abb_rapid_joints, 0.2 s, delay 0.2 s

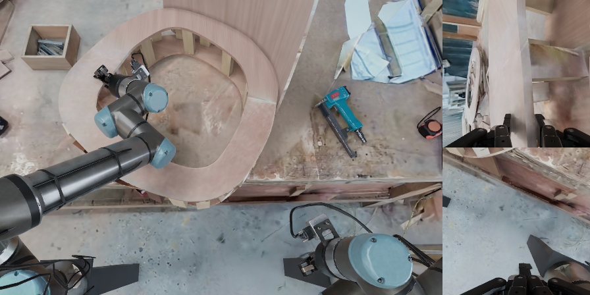R joints 119 -142 132 -79 -90 -174, 64 -262 241, -1 0 -100, 40 -91 0, 0. L joints 47 -66 107 -119 -29 -193, 642 349 156, 52 71 -48, -31 -37 -88, 33. Camera 80 -16 999, 34 -3 -94, -3 -100 2
T_ROB_R: MoveAbsJ [119.3,-142.2,131.6,-79.1,-89.9,-174.5], vmax, fine, tool0;
T_ROB_R: g_MoveTo 0.0;
T_ROB_L: MoveAbsJ [46.8,-65.9,107.3,-118.7,-29.1,-192.7], vmax, fine, tool0;
T_ROB_L: g_MoveTo 32.6;

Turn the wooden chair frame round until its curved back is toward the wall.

T_ROB_L: MoveAbsJ [44.2,-69.2,107.8,-105.3,-30.6,-205.2], vmax, fine, tool0;
T_ROB_L: g_MoveTo 0.4;
